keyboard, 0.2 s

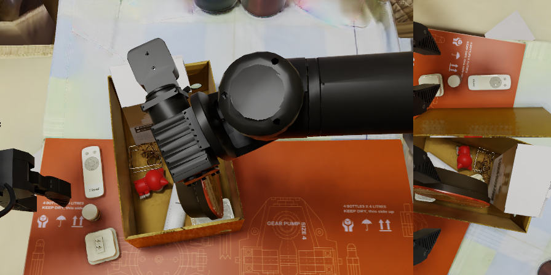R -12 640 225, 7 97 23, 91 -16 38, 71. L -286 695 160, 6 100 1, 99 -6 15, 45. Camera 851, -3 93 36, 100 3 0

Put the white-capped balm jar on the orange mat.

R> d42 r7 w6 k1 q7 j5 L> a1 r2
